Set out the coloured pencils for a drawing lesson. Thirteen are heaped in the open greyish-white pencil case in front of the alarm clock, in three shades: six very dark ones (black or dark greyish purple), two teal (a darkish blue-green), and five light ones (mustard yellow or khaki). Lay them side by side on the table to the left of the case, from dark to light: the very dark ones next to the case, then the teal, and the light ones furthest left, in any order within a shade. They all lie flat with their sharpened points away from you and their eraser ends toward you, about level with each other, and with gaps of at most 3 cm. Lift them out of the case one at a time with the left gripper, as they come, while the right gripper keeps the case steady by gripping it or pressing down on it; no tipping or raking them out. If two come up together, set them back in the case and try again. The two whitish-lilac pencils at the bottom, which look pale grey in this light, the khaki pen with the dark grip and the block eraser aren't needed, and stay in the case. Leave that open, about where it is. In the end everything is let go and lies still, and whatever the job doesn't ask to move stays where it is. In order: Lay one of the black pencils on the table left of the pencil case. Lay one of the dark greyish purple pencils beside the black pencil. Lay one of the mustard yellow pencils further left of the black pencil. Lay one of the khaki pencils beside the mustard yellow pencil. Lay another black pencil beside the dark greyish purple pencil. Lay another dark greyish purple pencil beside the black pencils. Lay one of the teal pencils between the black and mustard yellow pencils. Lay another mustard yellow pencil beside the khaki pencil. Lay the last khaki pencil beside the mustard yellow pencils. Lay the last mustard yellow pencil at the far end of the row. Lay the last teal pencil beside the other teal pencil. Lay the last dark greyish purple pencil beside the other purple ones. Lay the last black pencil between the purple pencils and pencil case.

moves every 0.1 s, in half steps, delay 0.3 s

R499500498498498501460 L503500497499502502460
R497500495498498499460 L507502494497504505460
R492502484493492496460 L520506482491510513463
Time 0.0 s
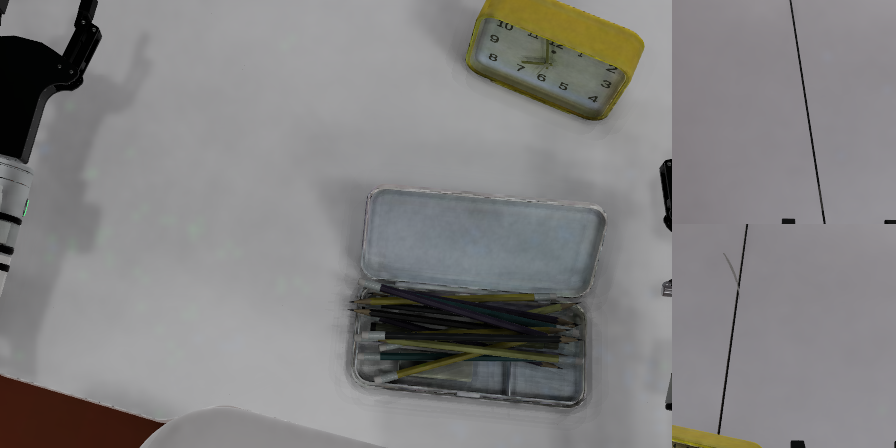C570 R577656326512489599599489487062e568617219 L440652358523483596597514479062e425619253

R483502474487484497468 L534508472485518521482
R483502459480478495480 L548508456479526528493
R477502452475474492495 L557512448475532538500e399448440
R474504447475474492500 L563514442473534540500e400436464
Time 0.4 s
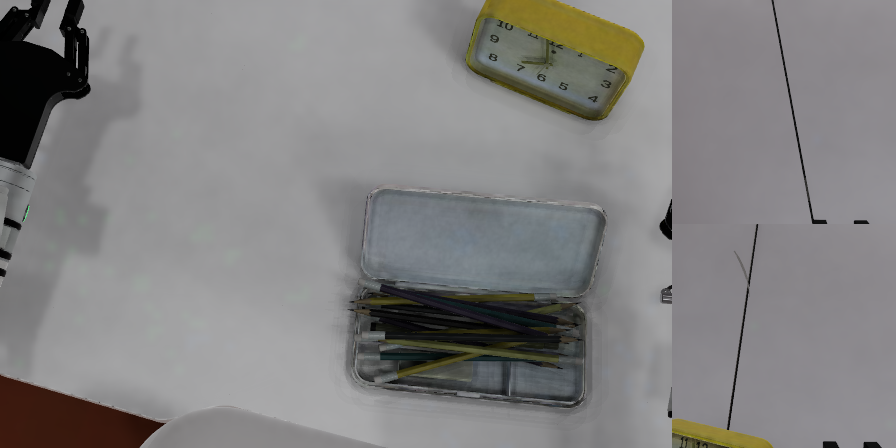C570 R575656324507492599599488492012e572616215 L444653356529489595594519473017e420618247

R474504447475472492500 L567516441471536539500
R474510447473472493500 L567514441471536539500
R476510446475472492500 L565512442473536540500
R473516445475472492500 L565514442473536540500
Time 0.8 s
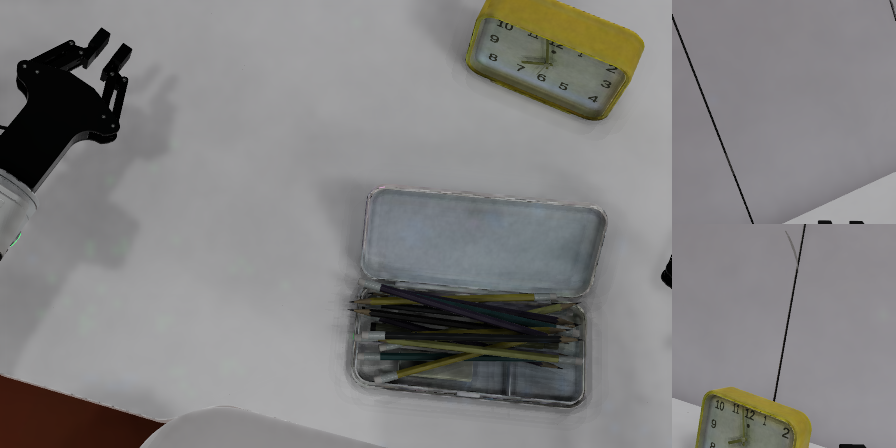C570 R568656313487511599597483515000e589604202 L458657345550521584576536446014e401607237

R474516447475472490500 L568514443473536540500
R472518449475472492500 L568512443473536540500
R472522449475472492500 L568512443474536542500
R472526449475470490500 L566510445474538542500
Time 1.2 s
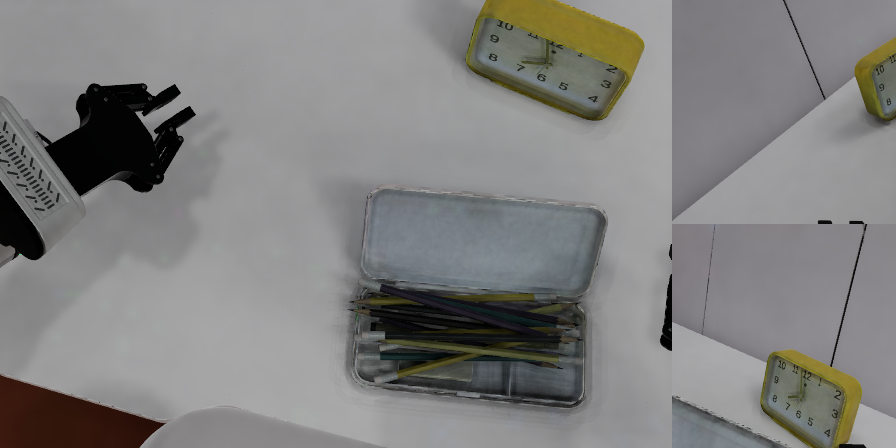C570 R563659303469529591592483537000e600591200 L471661333558552563549540422014e391595247

R472526447475470492500 L566510445473538540500
R474530449475472492500 L565510448475536540500e581460644
R474534449475472490500e515464533 L565510448476536542500e611466630
R472534449477470490500e510472537 L566512445473536540500
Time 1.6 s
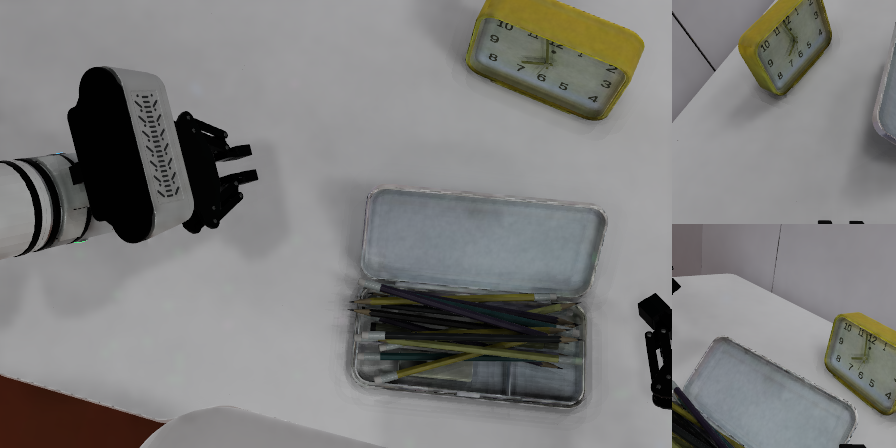C570 R557664292454546576581488557000e607579205 L484665321552578534517530406014e395586272

R475536451479470489500 L565512450473536538500
R479532458481476492500 L555510459478528533500
R485526467484480494500 L547508467482522527500
R492516479491488496500 L527506478490514517500
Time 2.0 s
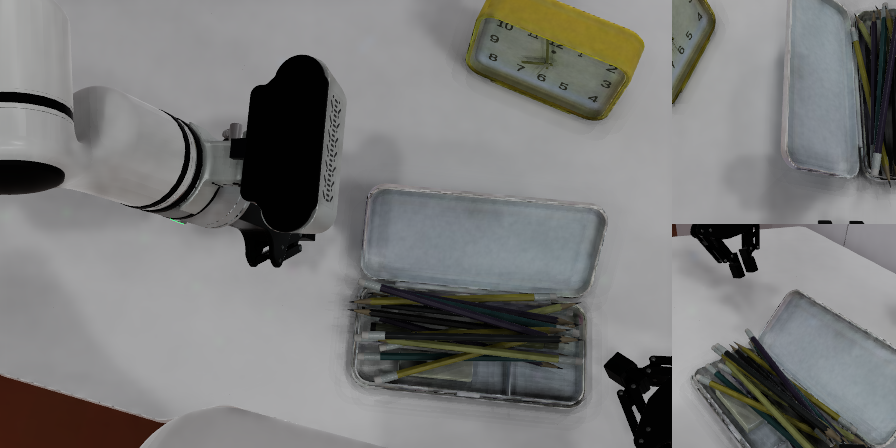C570 R552671282445560558570495571000e610573212 L495667310535593509489514402014e413579294

R498508492495494497500e499502496 L516504490496506507500
R501504496e501506487 L503504497
L501502498
hold
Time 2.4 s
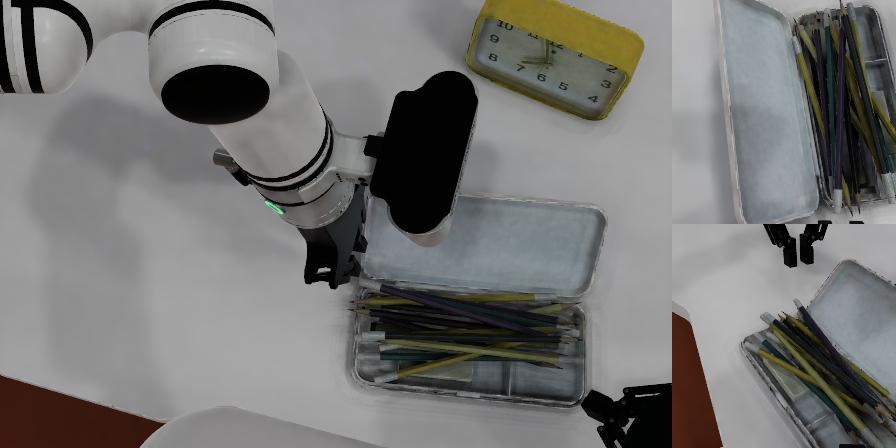C570 R548675276440566545561501579000e610570219 L503669304520598495474501404014e434576302

hold
hold
R498502501 L507500494501498502500
R494502502 L514500490499496504500
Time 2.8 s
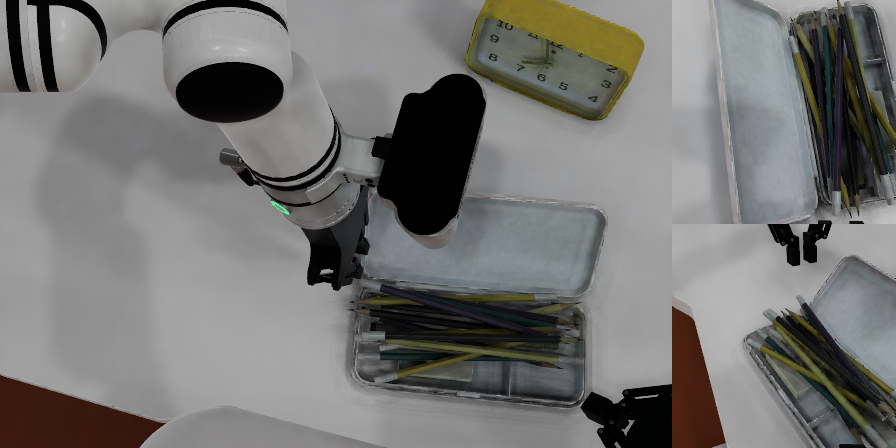C570 R549675276441567545560500580000e610571218 L503669304520598495474500404014e437576302

R486512508 L548504469500488508500
R478522512 L574508452503478512500
R480530511e489540499 L591516437504482514500
R483534513e487542499 L586526440502480516500
R491528504 L559522458501486510500
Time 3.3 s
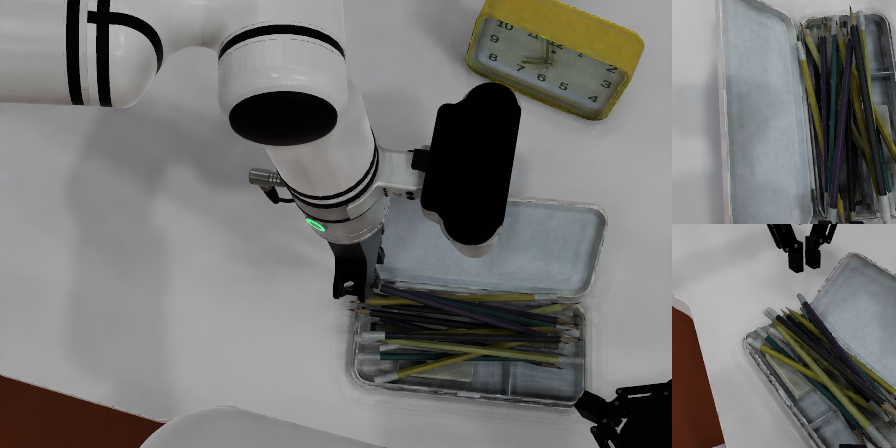C570 R547678277441567545561500579000e609574219 L511669299515599497485499401014e447577301

R494516502 L533514475501494504500
R498510501 L509506496
R498510501 L504502499
R498510499
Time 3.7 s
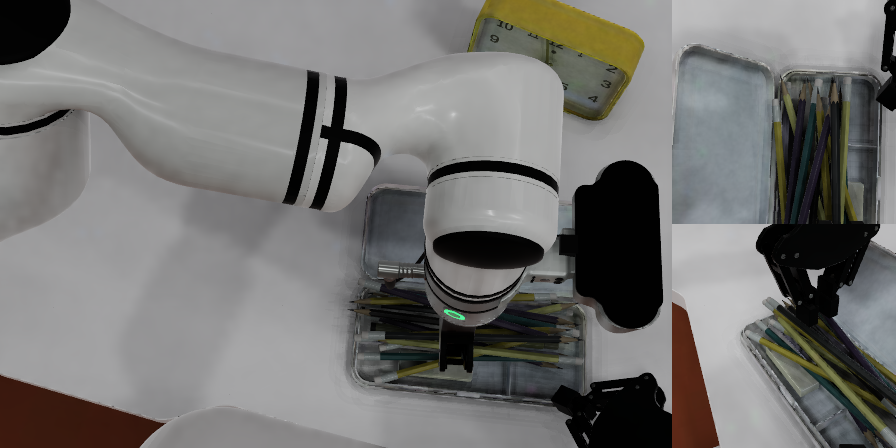C570 R545683279441567545561500579000e608579219 L523673290508600499495499400014e465579296

R498508499
R498506499
R498506499 Le505488503
R498502499 Le505488503
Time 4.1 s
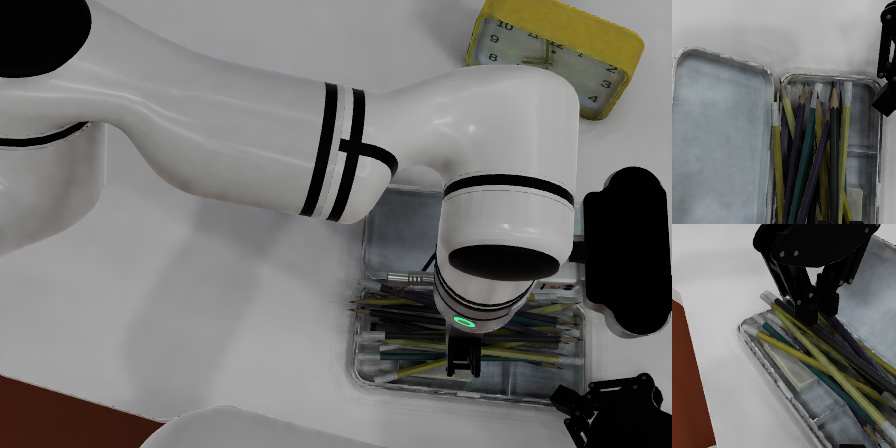C570 R545684279441567545561500579000e607581219 L524674290507600499496500400014e467579295

L499498504
hold
hold
hold
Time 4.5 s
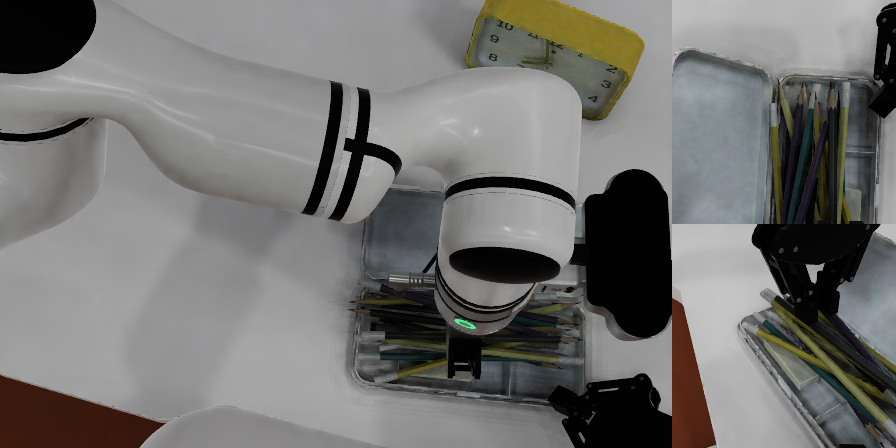C570 R545685279441567545561500579000e607582219 L524674290507600500496500400014e467578296

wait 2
R500502500
hold
R500504500
R500504500
hold
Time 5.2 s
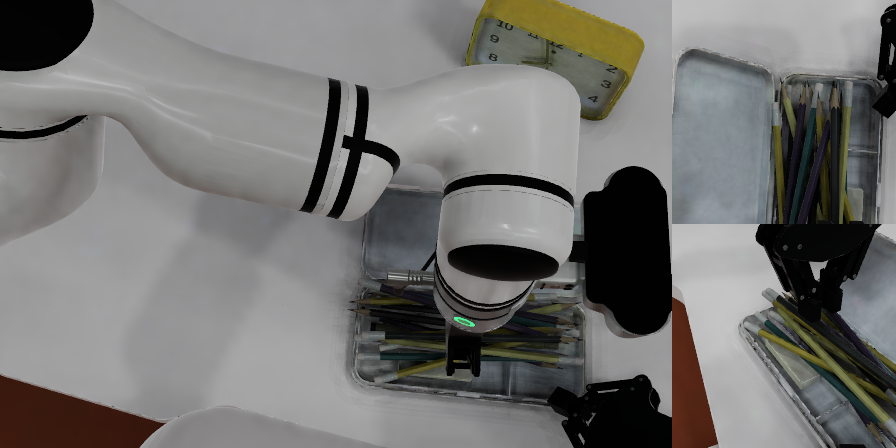C570 R545685279441567545561500580000e607582219 L524674290507600500496500400014e467577296

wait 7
L502514501
L502528501
L500530500
L501524498
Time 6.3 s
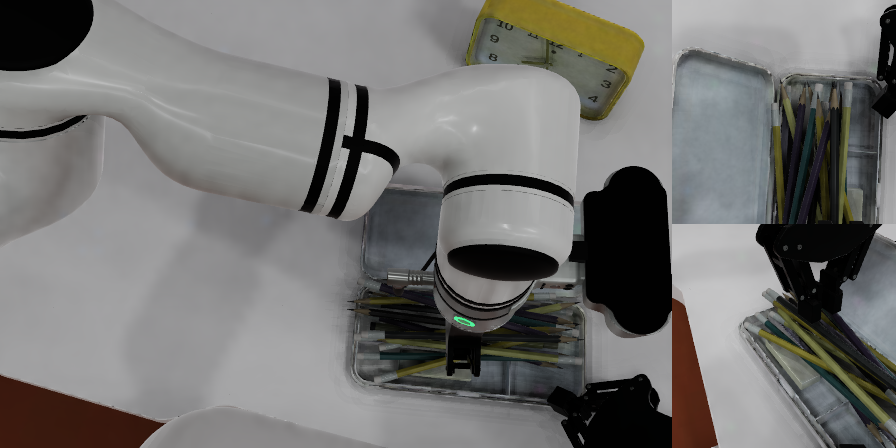C570 R545685279440567545560500580000e607582219 L524674290508600500496500400014e467578295

L502512499
L500504500
L500502500500500500495
L500502500500500500495
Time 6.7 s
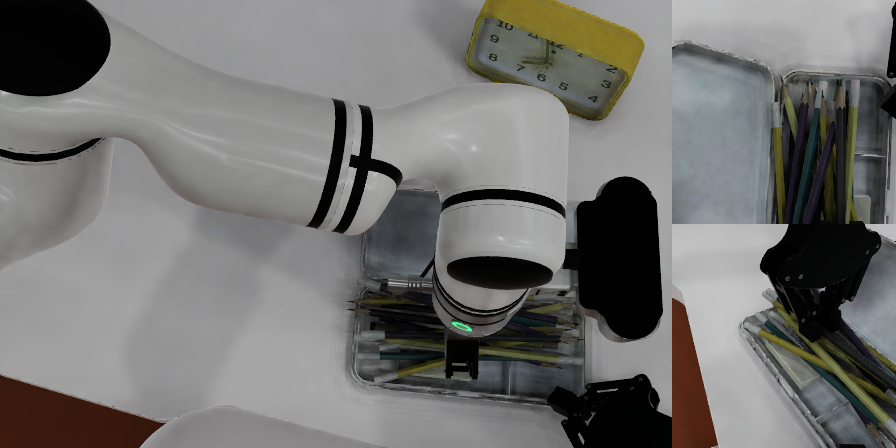C570 R545685279440567545560500580000e607582219 L524679290507600500496500400014e468580294

L500502500500500500495
L500502500500500500495
L501500502500500500495
L500500500500500500495
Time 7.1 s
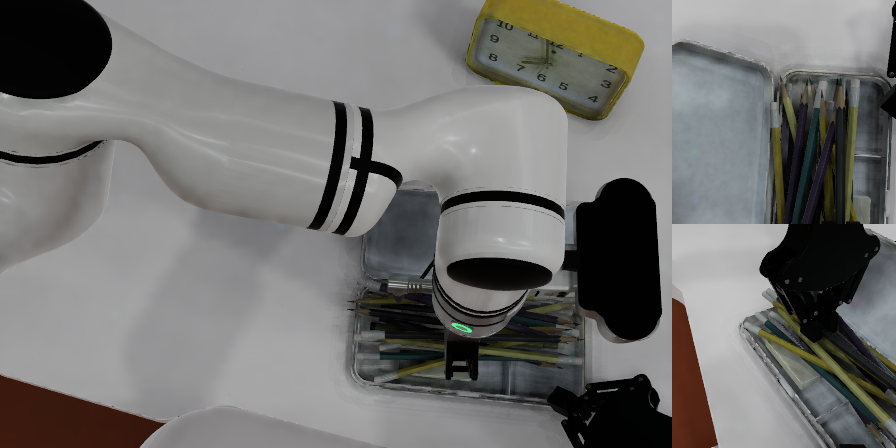C570 R545685279440567545560500580000e607582219 L524679290507600499496500400007e468580294

L500500500500500500495
L502500499500500500495
L502496499500500500507
L502492499
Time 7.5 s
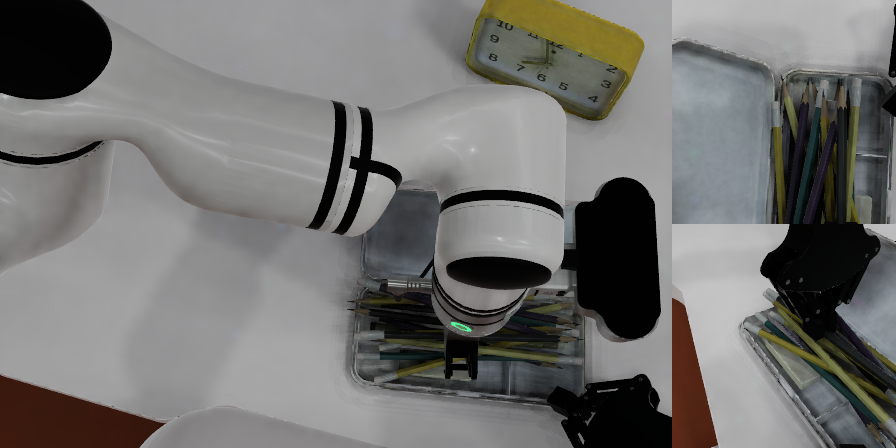C570 R545685279440567545560500580000e607582219 L524679290507600499496500400005e468580294

L493472504499502498500
L484456510499504498500
L453448533500514492500e428460540
L426446550499524488500
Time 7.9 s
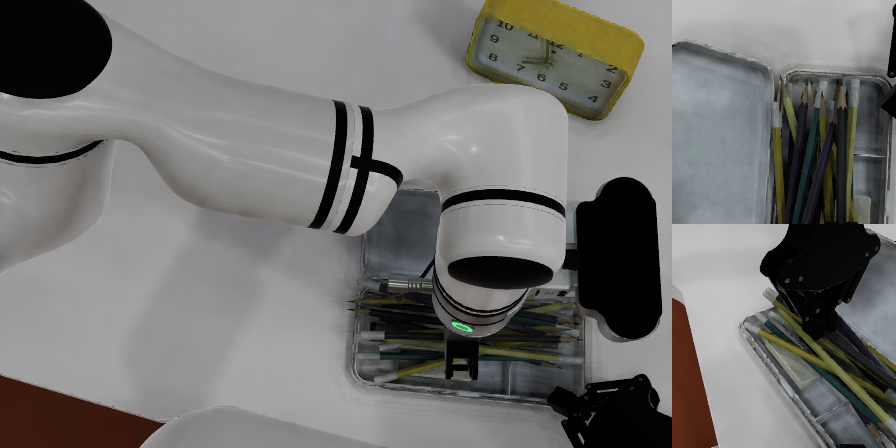C570 R545685279440567545560500580000e607582219 L524678290508600499496500400006e466579295

L408466566499524488500
L410484561498522486500
L436500541497512490500
L465504524498504494500
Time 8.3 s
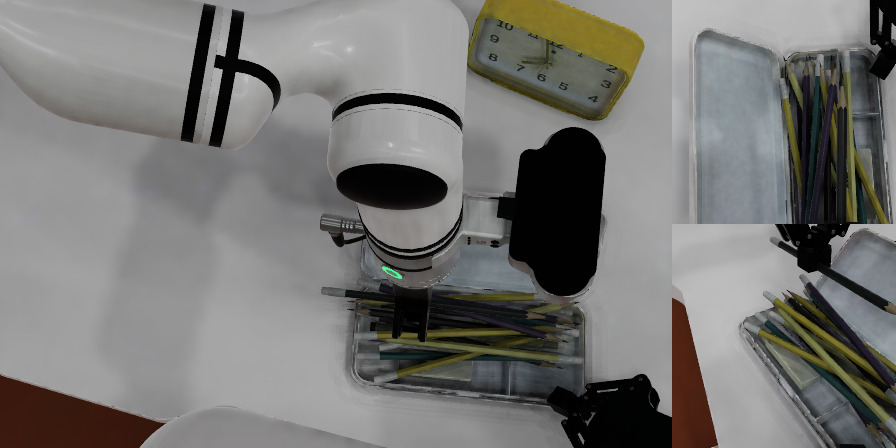C570 R545685279440567545560500580000e607582219 L514669297513599497482499402006e452573301

L491500506
L497498503
hold
hold
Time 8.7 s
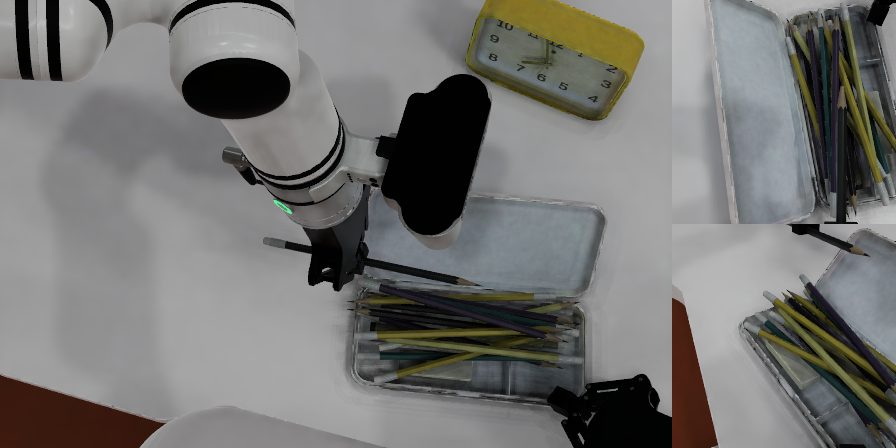C570 R545685279440567545560500580000e607582219 L503668304519598494473500404006e436573303

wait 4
L496500501501492502500
L492500502501486502500
L470502506498462507500
L450506507496438509500
L426518509495424512500
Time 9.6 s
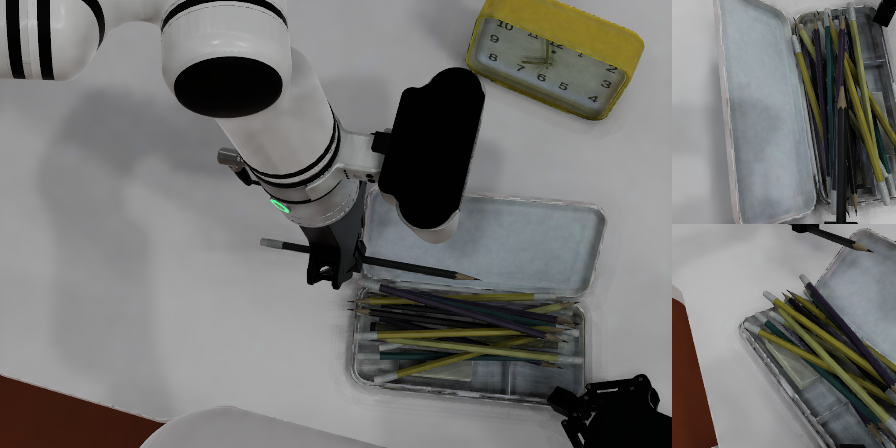C570 R545685279440567545560500580000e607582219 L503668304519598495478500402006e434573303

L415526508495418512500
L406538510493414512500
L407544508493416512500
L407548510493414514500
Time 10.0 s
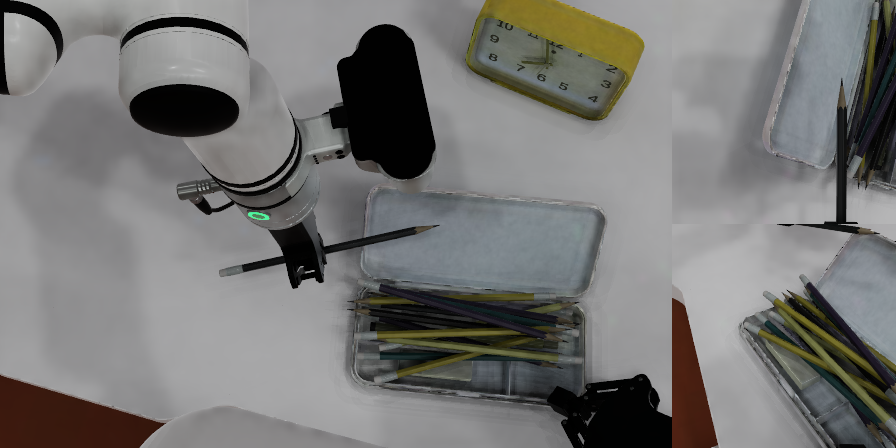C570 R545685279440567545560500580000e607582219 L490671306514599501533496406006e429574301

L409548509495414512500
L427548507495424512500
L443548505494434510500
L471540501497462505500
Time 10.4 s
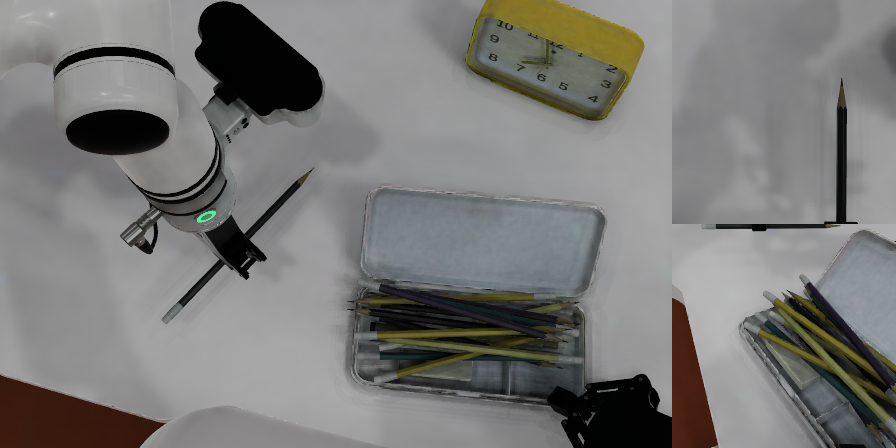C570 R545685279440567545560500580000e607582219 L473679309505600502583497445006e422578298

L485534498499484502500
L497522497
L498512499
L499506498
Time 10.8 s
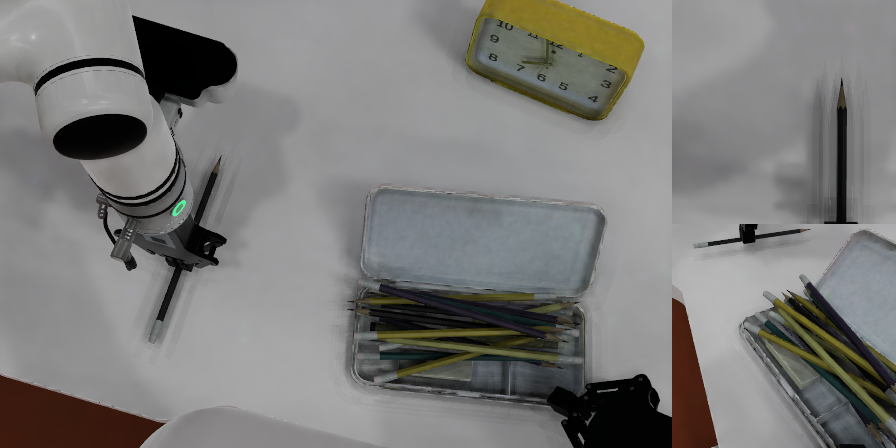C570 R545685279440567545560500580000e607582219 L465687309500600501596500473006e420583296

L498506499
L498504499498500501514
L498502499498500501508
hold
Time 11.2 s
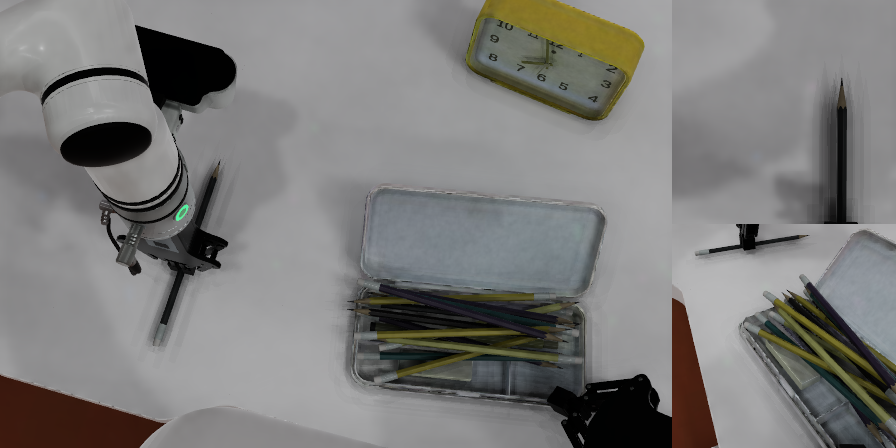C570 R545685279440567545560500580000e607582219 L465688309500600500596500473006e420584295

hold
hold
hold
hold
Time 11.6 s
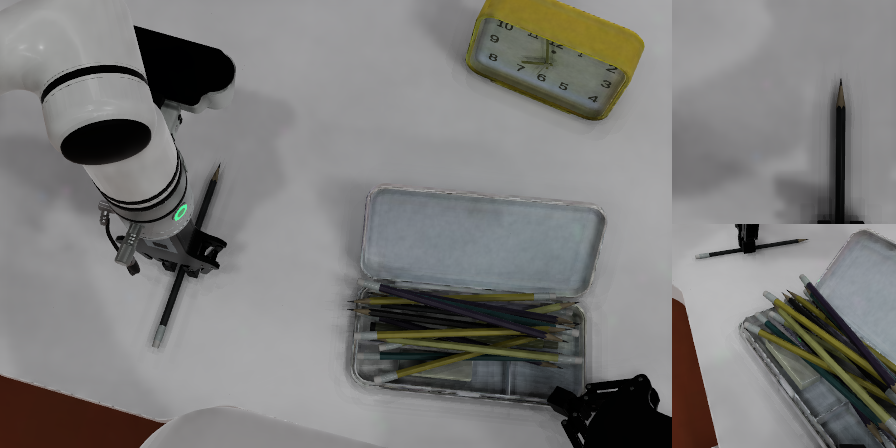C570 R545685279440567545560500580000e607582219 L465689309500600500596500473014e420584295

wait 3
L500498500
L500496500
L512486497502514501500
L522478496504526501500
L555468490506550500500
L576462484507570502500
L607458476508580500500
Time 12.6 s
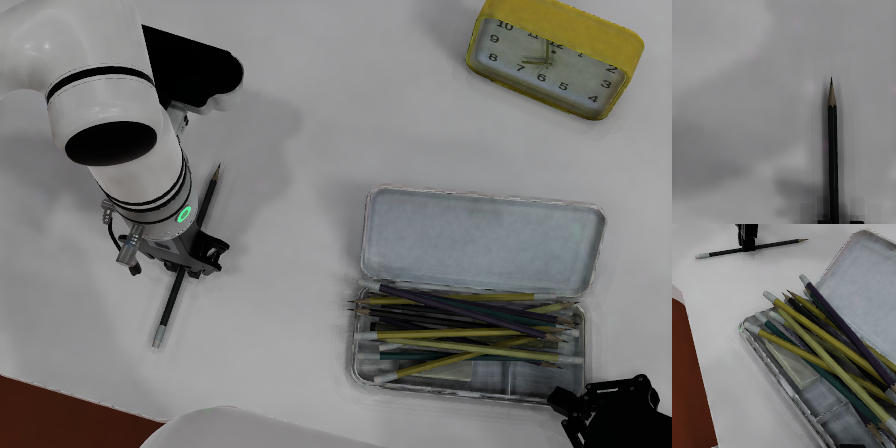C570 R545685279440567545560500580000e607582219 L467686308500600501594500465014e423583297

L615460472509582502500
L620466470509584502500
L622472470509582502500
L617484473509580502500
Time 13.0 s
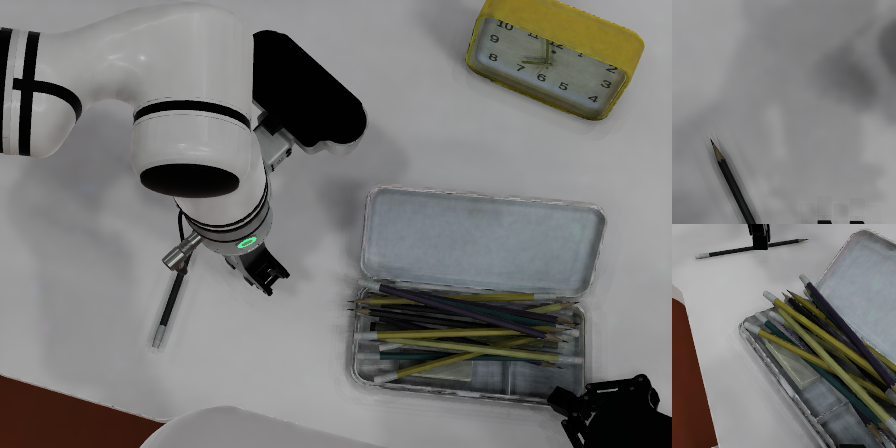C570 R545685279440567545560500580000e607582219 L486678305500600507562505422014e437579300

L617494473509580502500
L598500478509572502500
L582500481507568502500
L547500490504544501500
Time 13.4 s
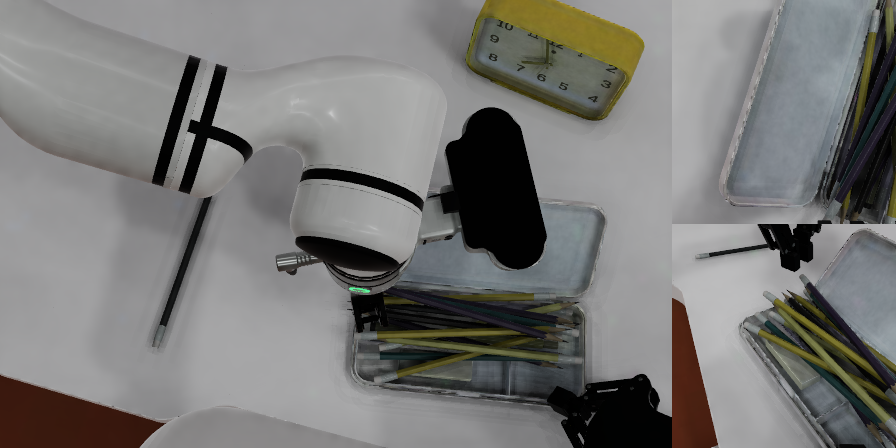C570 R545685279440567545560500580000e607582219 L507675300504599511513510401014e454576300

L525500493504520499500
L504502501502508499500
hold
hold
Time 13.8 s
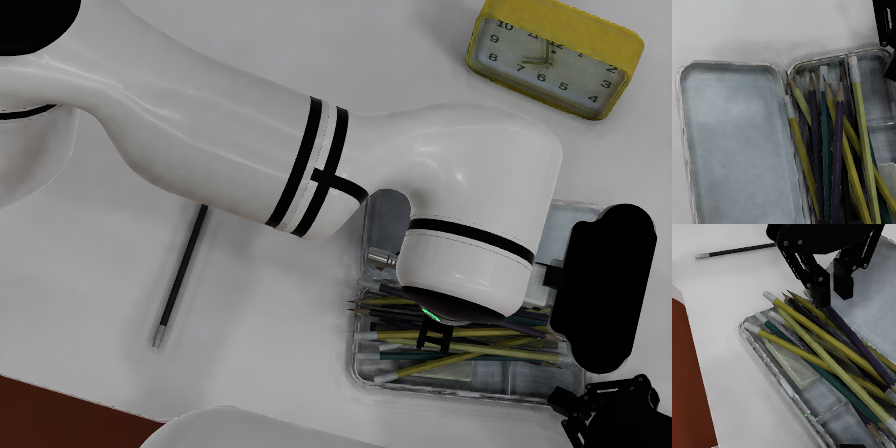C570 R545685279440567545560500580000e607582219 L521674297508599513473514405014e466575297

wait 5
L502514501
L503528503
L502530501
L502524499
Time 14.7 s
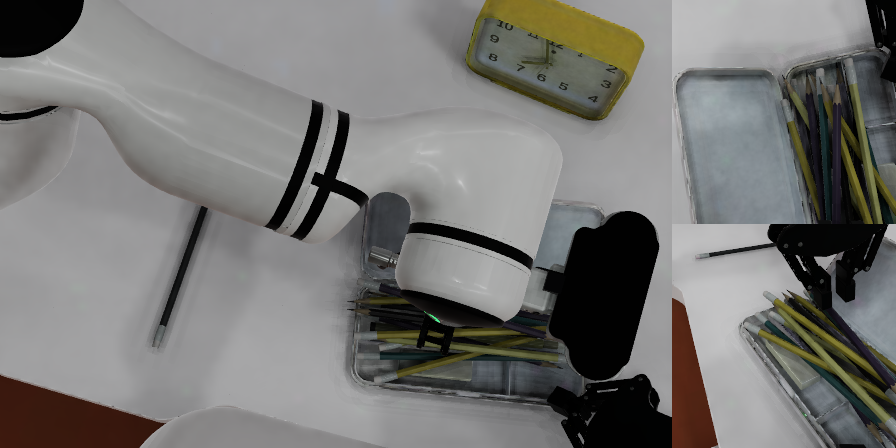C570 R545685279440567545560500580000e607582219 L522675297509599513471515406014e466576297

L502514499
L499506498
L500502500501500502495
L499502498501500502495
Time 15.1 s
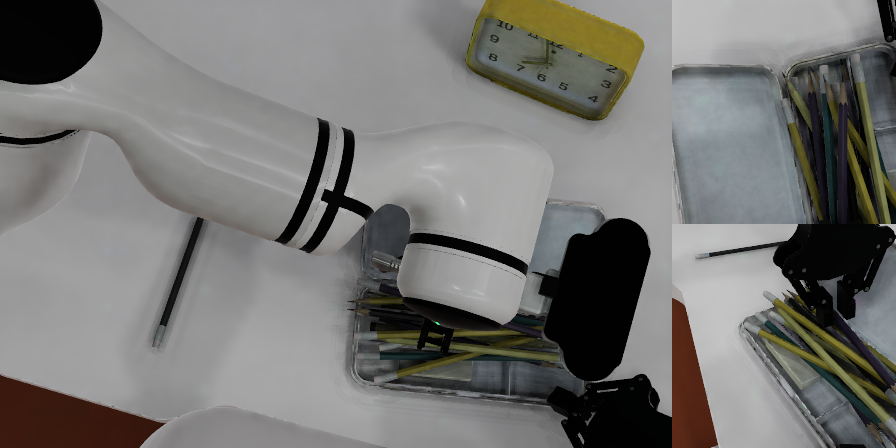C570 R545685279440567545560500580000e607582219 L522680297509599513471515405014e467578296

L501500498500500500495
L499500498500500500495
L500500500500500500495
L500500500500498500495
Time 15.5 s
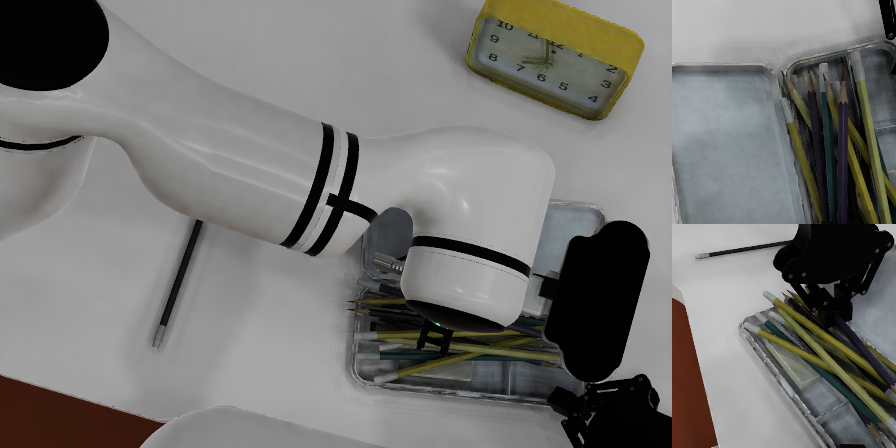C570 R545685279440567545560500580000e607582219 L522680297508599513471515406008e467578295

L500500500500498500495
L500500500500500500495
L500498500500500500507
L500494500
